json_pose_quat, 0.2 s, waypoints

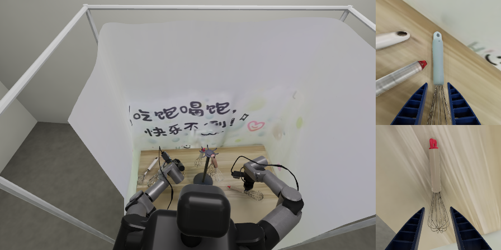R 397 -364 103, -2 -7 -100, 95 -31 0, 43. L 553 159 53, 62 17 -76, 59 -74 32, 33. Camera -106 18 1350, 62 3 -78, 7 -100 2
{"right": {"position": [0.397, -0.364, 0.103], "rotation": [0.022, 0.808, 0.589, -0.030], "gripper": 0.043}, "left": {"position": [0.553, 0.159, 0.053], "rotation": [0.042, 0.868, 0.358, 0.342], "gripper": 0.033}}

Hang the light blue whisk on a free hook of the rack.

{"right": {"position": [0.397, -0.364, 0.104], "rotation": [0.021, 0.808, 0.588, -0.029], "gripper": 0.042}, "left": {"position": [0.579, 0.164, 0.023], "rotation": [0.042, 0.868, 0.360, 0.340], "gripper": 0.035}}
